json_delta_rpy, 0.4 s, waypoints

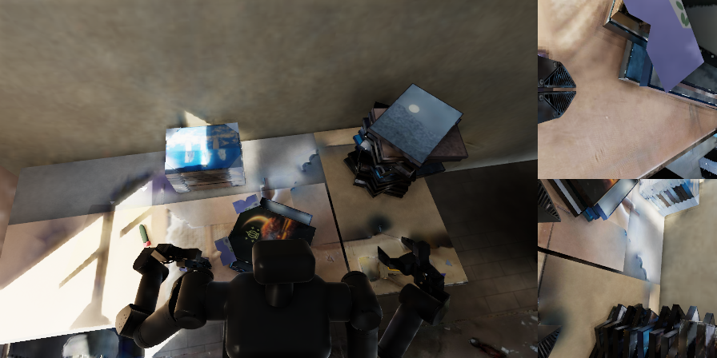R 264 -450 306, 75 30 -59, 36 -93 -2, 103. L 209 300 44, -8 -57 -82, -99 15 0, 3. Camera -101 36 1538, 46 -1 -89, 1 -100 1

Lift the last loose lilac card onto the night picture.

{"left": {"position": {"x": 2.8, "y": 14.8, "z": 0.4}, "rotation": {"roll": 0.1, "pitch": 0.0, "yaw": 0.0}}}
